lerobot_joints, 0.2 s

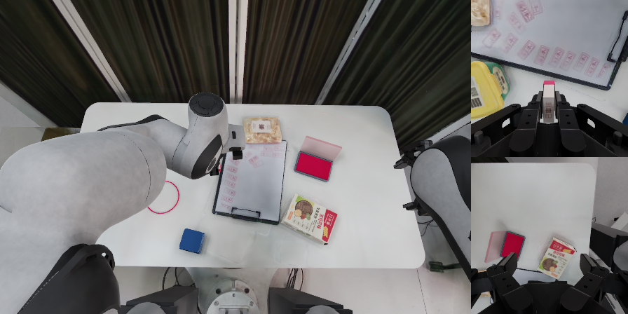R joints -7 -36 -12 -149 -7 114 31, 340 -371 320, 1 1 -100, -100 0 -1, 85. L joints -11 12 -10 -137 5 147 15, 468 70 105, -1 1 -100, -99 -10 1, 14. Camera 166 9 886, 39 -1 -92, 1 -100 1
{"right_j1.pos": -6.6, "right_j2.pos": -35.7, "right_j3.pos": -12.0, "right_j4.pos": -149.0, "right_j5.pos": -6.6, "right_j6.pos": 114.2, "right_j7.pos": 30.9, "right_grip.pos": 100, "left_j1.pos": -10.7, "left_j2.pos": 11.9, "left_j3.pos": -10.0, "left_j4.pos": -136.5, "left_j5.pos": 4.7, "left_j6.pos": 147.2, "left_j7.pos": 14.7, "left_grip.pos": 17}

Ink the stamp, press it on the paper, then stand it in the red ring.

{"right_j1.pos": -6.6, "right_j2.pos": -35.7, "right_j3.pos": -12.0, "right_j4.pos": -149.0, "right_j5.pos": -6.6, "right_j6.pos": 114.2, "right_j7.pos": 30.9, "right_grip.pos": 100, "left_j1.pos": -4.9, "left_j2.pos": -0.4, "left_j3.pos": -7.0, "left_j4.pos": -151.4, "left_j5.pos": -0.1, "left_j6.pos": 150.8, "left_j7.pos": 27.9, "left_grip.pos": 0}
